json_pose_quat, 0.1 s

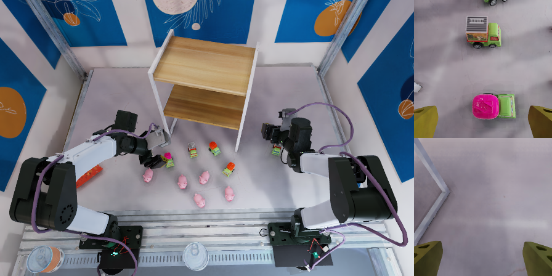R 381 -277 83, 86 16 -49, 9 -98 -15, 65. L 285 153 77, 20 -62 -76, -96 -28 -3, 71. Camera -110 -11 850, 50 0 -87, -2 -100 -1
{"right": {"position": [0.381, -0.277, 0.083], "rotation": [0.089, -0.864, -0.002, -0.496], "gripper": 0.065}, "left": {"position": [0.285, 0.153, 0.077], "rotation": [0.199, 0.747, -0.565, 0.287], "gripper": 0.071}}

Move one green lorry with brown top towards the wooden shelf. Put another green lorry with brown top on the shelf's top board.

{"right": {"position": [0.374, -0.280, 0.086], "rotation": [0.070, -0.883, 0.026, -0.464], "gripper": 0.064}, "left": {"position": [0.289, 0.142, 0.100], "rotation": [0.162, 0.808, -0.492, 0.281], "gripper": 0.072}}
